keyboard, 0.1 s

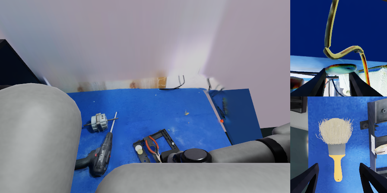R 97 572 153, 0 100 0, -26 0 96, 59. L -401 630 70, -23 75 62, -94 -1 -33, 33. Base. Camera 643, 0 73 69, 100 0 0

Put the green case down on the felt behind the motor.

L> d4 s2 q3 x19
